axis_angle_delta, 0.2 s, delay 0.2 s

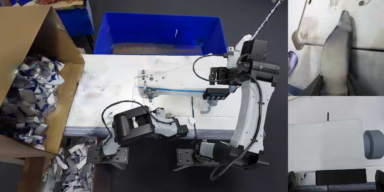R 274 -279 321, 50 -2 -86, -3 -100 1, 98. L 178 12 21, 58 43 -70, 18 -90 -40, 28. Camera -124 38 889, 47 1 -88, 3 -100 0

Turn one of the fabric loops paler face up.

left position: -0.1 1.9 5.0; rotation: 0.69 0.16 -0.70 49.9; gripper: 2.5
